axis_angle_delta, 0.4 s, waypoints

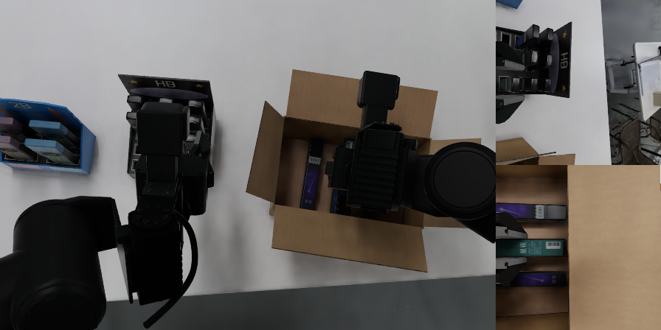R 488 -132 68, 17 -4 -98, -17 -99 1, 22. L 508 108 178, 71 -4 -71, -6 -100 -1, 30. Camera 326 28 803, 24 -1 -97, 0 -100 0

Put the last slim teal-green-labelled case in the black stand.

right position: 0.4 0.3 7.7; rotation: 0.67 -0.70 0.24 0.9; gripper: 1.0
left position: -2.3 -0.5 3.8; rotation: 0.48 -0.70 -0.54 6.8; gripper: 4.2
